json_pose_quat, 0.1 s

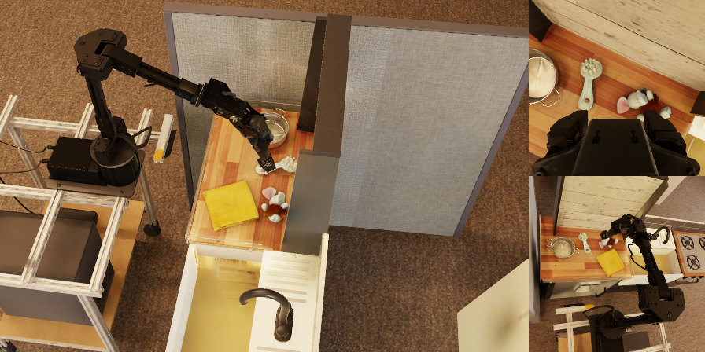R 334 -7 141, 31 15 -94, 45 -89 1, 56. Camera 449 -798 1209, -8 57 -82, 99 15 0
{"arm": {"position": [0.334, -0.007, 0.141], "rotation": [0.036, -0.958, -0.228, -0.171], "gripper": 0.056}}

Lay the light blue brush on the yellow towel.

{"arm": {"position": [0.336, 0.000, 0.130], "rotation": [0.031, -0.964, -0.219, -0.149], "gripper": 0.044}}
